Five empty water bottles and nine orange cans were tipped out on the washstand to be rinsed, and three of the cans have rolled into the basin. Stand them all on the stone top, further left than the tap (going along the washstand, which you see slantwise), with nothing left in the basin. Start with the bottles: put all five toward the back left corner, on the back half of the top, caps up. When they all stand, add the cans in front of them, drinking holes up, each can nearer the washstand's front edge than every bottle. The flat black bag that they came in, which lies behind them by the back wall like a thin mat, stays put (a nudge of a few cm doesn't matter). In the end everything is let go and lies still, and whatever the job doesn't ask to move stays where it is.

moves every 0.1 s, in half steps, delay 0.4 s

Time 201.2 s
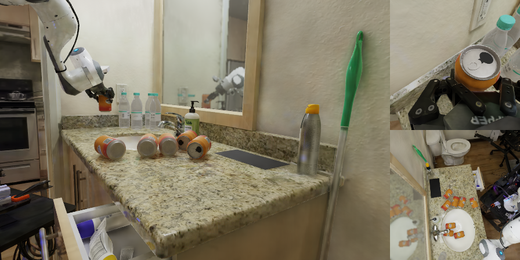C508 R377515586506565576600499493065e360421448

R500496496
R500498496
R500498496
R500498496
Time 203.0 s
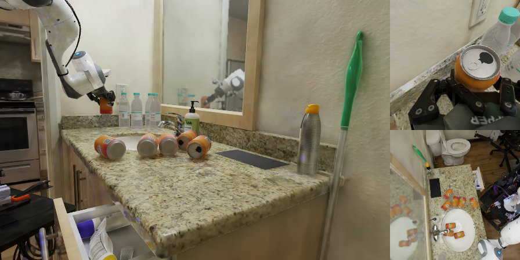C508 R378518587506565576600499492065e360423451

R504562545
R503550535
R503542530504498496490
R503532526503498495490
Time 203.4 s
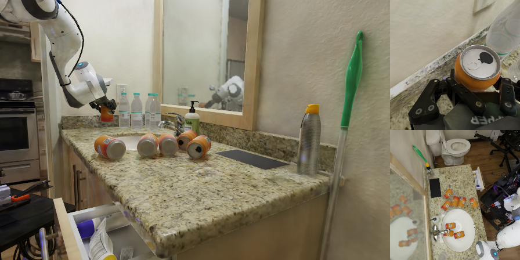C508 R378531592505566575600501492065e359432459

R502526523503498495490
R503520521503496495490
R504516520503496495490
R502514519
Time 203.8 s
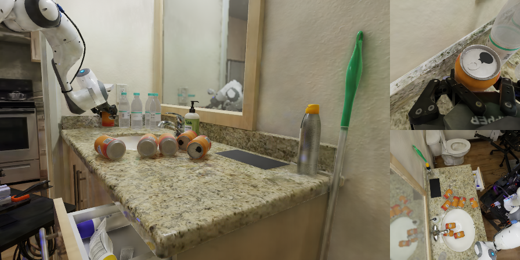C508 R378537594505565575600502491065e359437463

R503512517
R503512517
R503512517
R502512514502498496515
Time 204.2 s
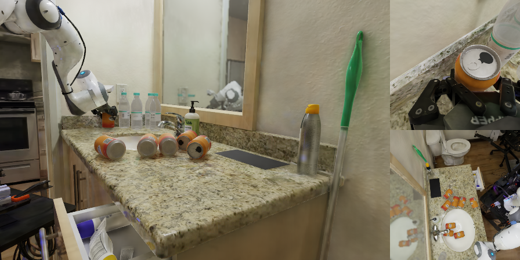C508 R378538595505565575600502492065e358438464

R499510511503500499515
R498506508502500501515
R498500504500500500510
R500482491
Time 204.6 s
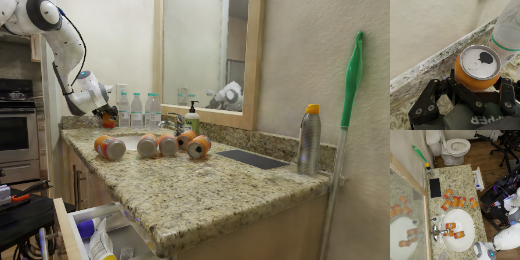C508 R378539596505565576600500493065e359439464

R500466478
R497434452496506500500
R496406428492512503500
R494382401481526506500
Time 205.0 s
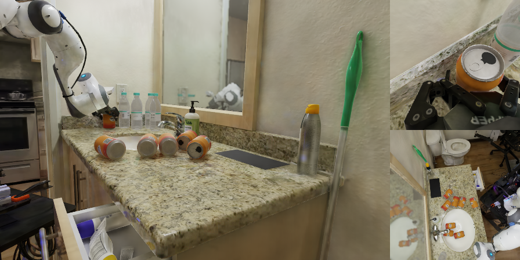C508 R378540597505564577600500493080e358441465

R490370381472538511500
R487402393475532510500
R481412390475530510500
R486428385474532512500
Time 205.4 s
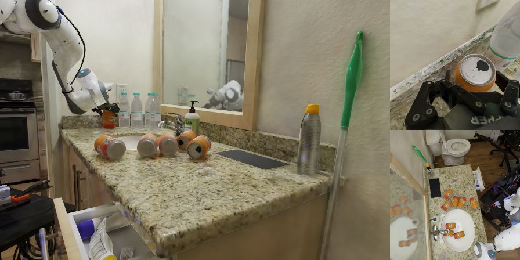C508 R378533596506563577600500492080e357436462

R492456404479526510500
R494474423485518508500
R495492439488510505500
R496506451491508504500
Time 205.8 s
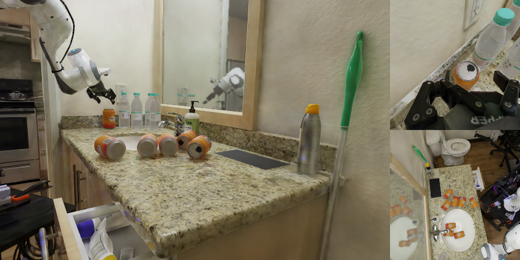C508 R378516588515569570598502478080e354421451

R497508458492506503500
R497504461493506501500
R497498467495504502500
R498494477e504486479
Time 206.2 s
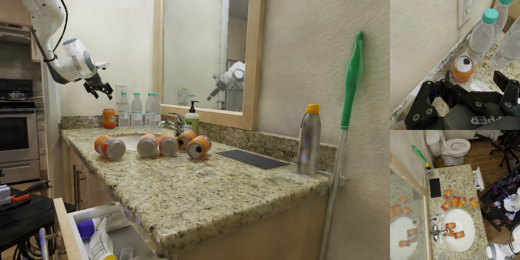C508 R377511582518573566596503471080e352415443

R498494486
R501496494
hold
R500504504
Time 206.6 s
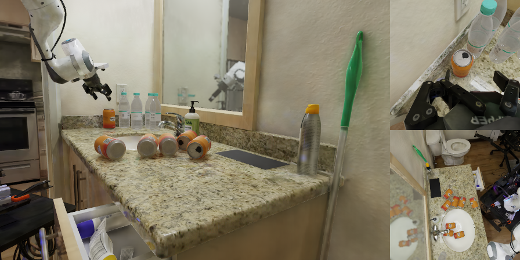C508 R377512579518575564595503469080e352413442

R501504507
R501504507
R501502507
R501502507
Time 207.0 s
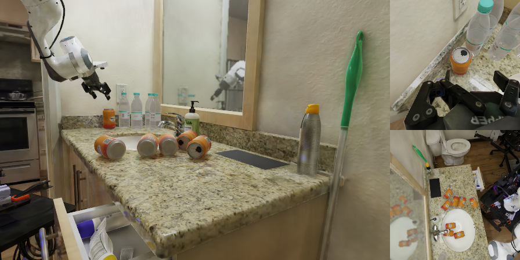C508 R377511576518576563595503468080e352412440

R501502507
R501502507
R501502507
R596570461491516504500e526518515
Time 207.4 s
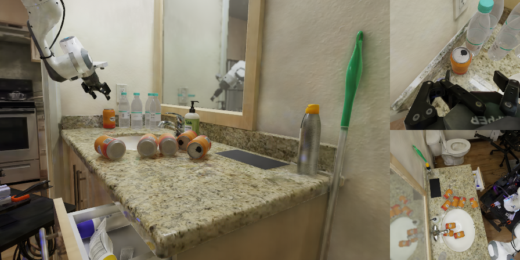C508 R377511576518576563595503469080e352412440

R784712323469552513500e588548526
R771702327470550514500e584546524
R698654365480536512500e566536520
R737706261474550516500e589554514
R657646317480538512500e556536508
R609604358487526509500e538524504
R608602339487526509500e543526499
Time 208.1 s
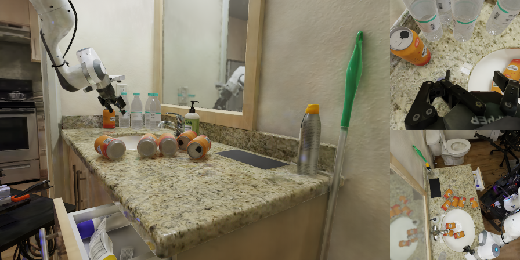C508 R402529562526582551588502453080e360415441

R562562395491518504500e522514500
R538536429495510502500
R513510471
R499496493
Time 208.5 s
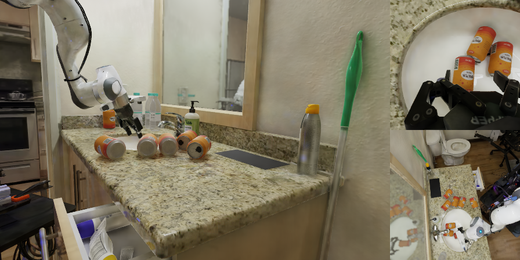C508 R433555531529590533575501433080e372422443

R496492498
R496492498
R495492497
R496494494
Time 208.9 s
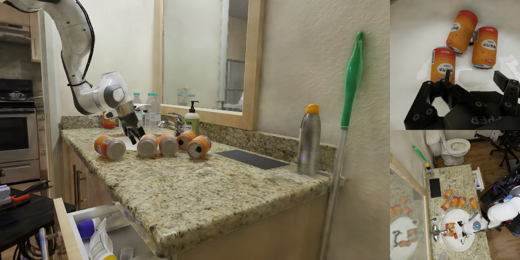C508 R440563521529592528569500428080e375425443

R499494493
R501494494
R500492496
R499494497
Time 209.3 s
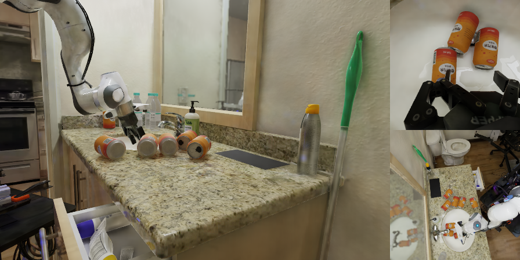C508 R439562521529591529570500429080e375425443

R498496499
hold
hold
hold
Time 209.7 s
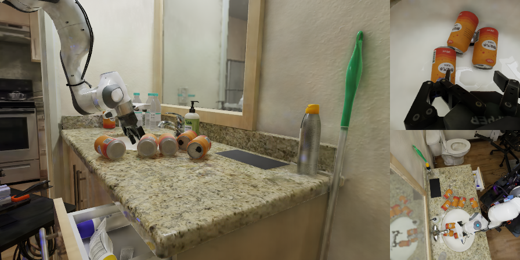C508 R439562521529591529571500429080e375424443

hold
R489518521
R477534542499502502500
R466550563499504502500
R461564577499506502500
R475560572499508502500
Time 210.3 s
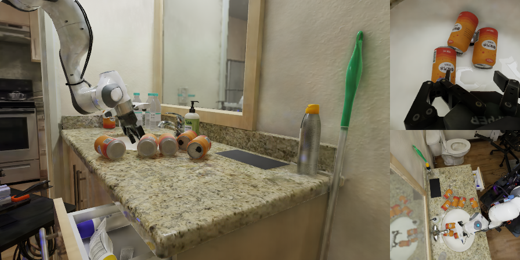C508 R439561520529591529571500429080e374424443

R485574562499508502500
R494586553498508499500
R503588535498508499500
R507584526500506500500e512572548
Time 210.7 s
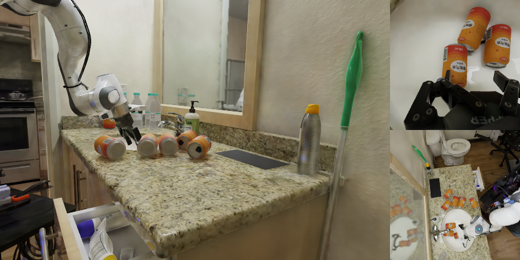C508 R432565527529591529571500429080e371426448

R509568522
R512552520
R515536519
R512524520
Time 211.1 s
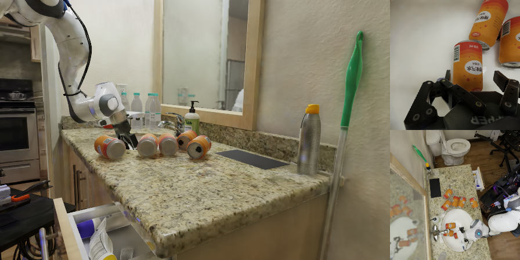C508 R428574531529592526570499428080e369433455

R510518521
R508516520
R506518519504502500460
R506520519503502499460
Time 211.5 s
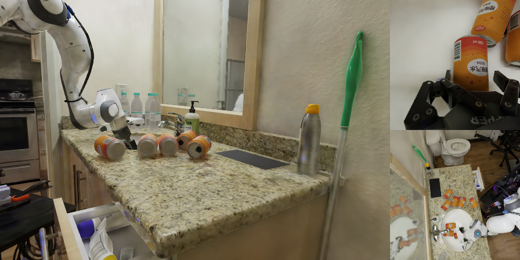C508 R429580531528592526569499428080e370437458

R505518516503502499460
R504514511503500499460
R500514504500500500460
R497512501500500500460
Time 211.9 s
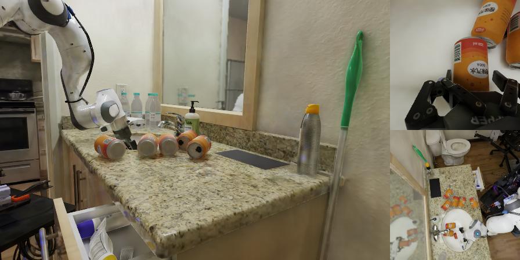C508 R429580532529592526569499427073e370438458

R496512500500500500460
R496512498
R497494501
R499476502
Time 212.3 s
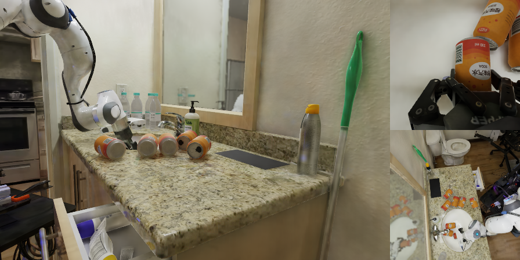C508 R430581534530591528568500427065e370439459

R501438503498504504490
R503400504498510508490
R501362498500520518490
R498334490501530525490
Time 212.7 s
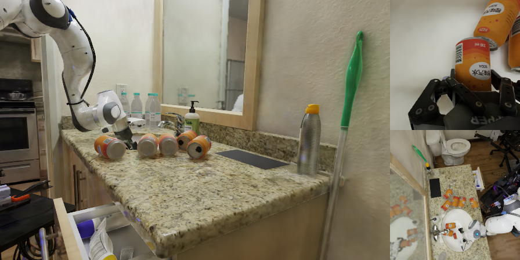C508 R430581534530591528568500427065e371439459

R495322479500536531490
R486322470499538533490
R476330468498538535490
R467336468500536536490
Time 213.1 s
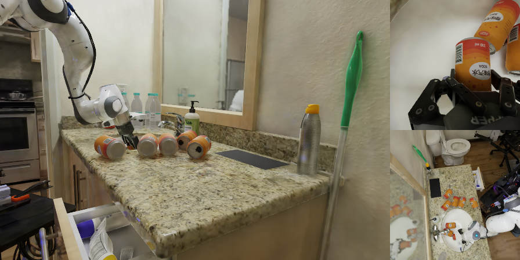C508 R431572537528592528564504423065e371434454

R466340470500534536490
R467342472501534534490
R470354476502532532490
R469364478502530532490
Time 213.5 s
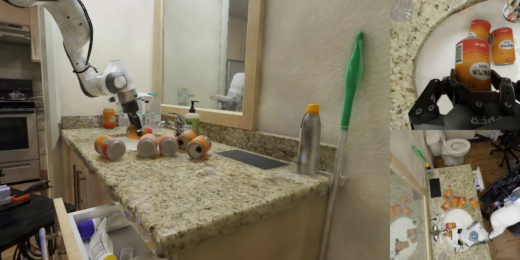C508 R434548537520595525544514411065e372422442

R470406480502520523490
R471444483501510516490
R470474485499502511490
R469488487497500510490
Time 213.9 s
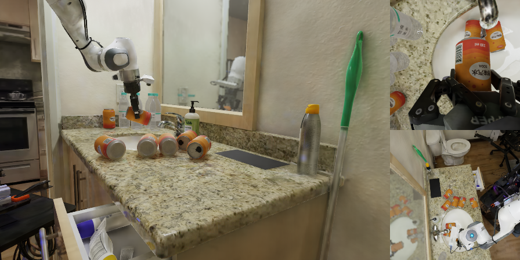C508 R433529536512597523527520406065e368414433

R471488487498498508490
R474488489498498508490
R479486489499498506490
R486486488
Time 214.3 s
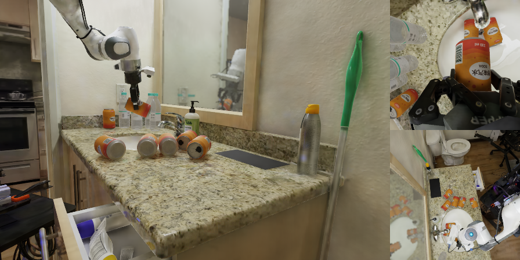C508 R433519535507597523516522404065e365411430

R491488491
R496494491
R496500494
R498504495
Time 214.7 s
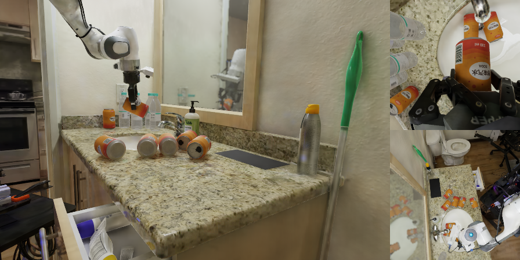C508 R430519535504597523515522404065e365411430

R499506497
hold
hold
R503498504
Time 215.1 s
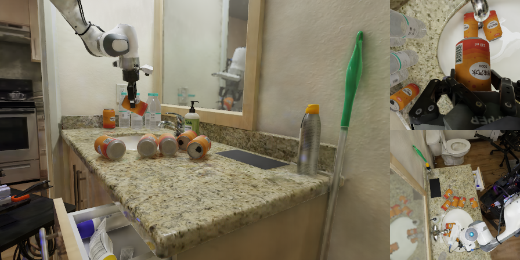C508 R429517534503597523516522404065e364410429

R503498504
R503498504
R503500504
R503500504
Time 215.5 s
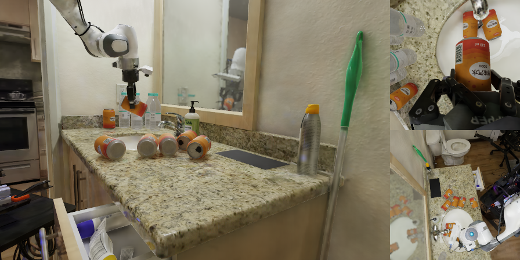C508 R429518533503597522516521404065e364410428

R503500504
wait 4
R487514513503506508490e508506506
R452542547507518526490e529524523
R400576593511538555490e560550541
R351598640515558586490e596582559
R325590678514574615490e624614565
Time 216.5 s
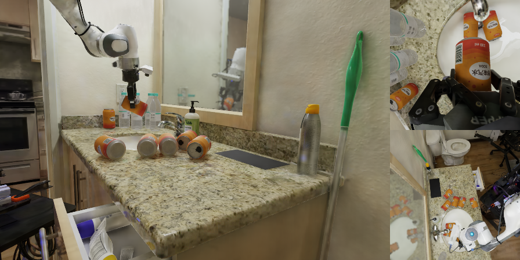C508 R429517534503597523516522404065e364410429

R328548700514582632490e640636559
R360492698512582640490e642644542
R406446674510570631490e626636525
R455434630507552602490e597608513
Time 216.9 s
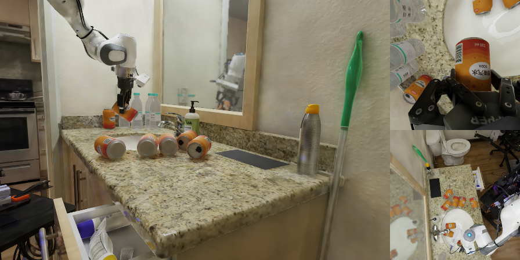C508 R411526545482593530491529405065e370415432

R491448580505530565490e562576506
R504466545501514538490
R504480524498504521490
R501486516497502514490
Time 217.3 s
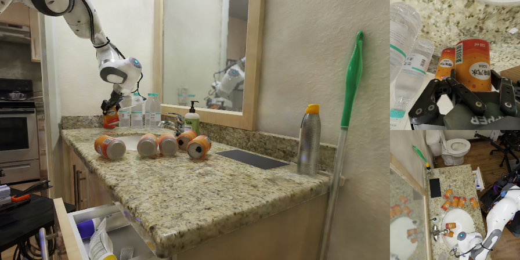C508 R387527570446567551441514420065e385429438

R498490513497500510490
R500492509498500508490
R501496507499500506490
R502500505
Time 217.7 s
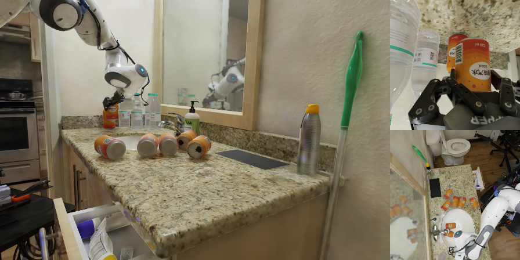C508 R387523576440555558432504426065e391436438

R501504503
hold
hold
hold
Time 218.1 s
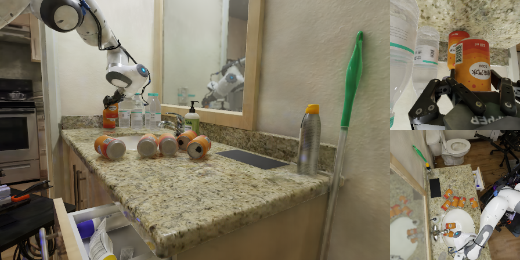C508 R387522577438553558432501427065e392436438

hold
hold
hold
hold
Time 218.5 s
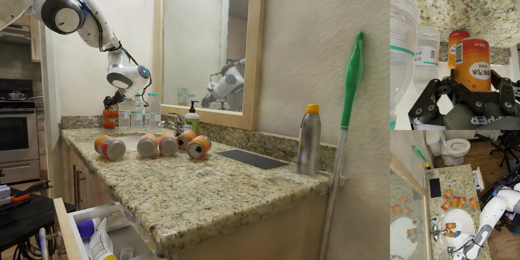C508 R387522578437552558432500427065e393438438

R501526498
R501552498
R501570498
R503582499
R505574503
R508562506
R509546509503500495490
R509536509503500495490
R509528509504500493490
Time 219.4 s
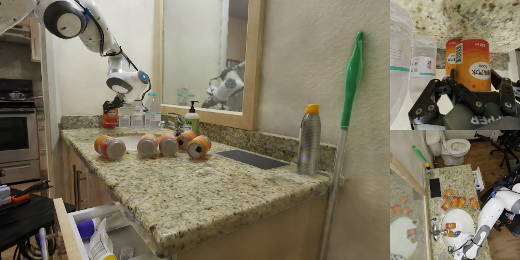C508 R386530577437552557432498426065e394441440

R510524507504500493490
R508520506504500493490
R509516504503500495490
R509514504503500495490
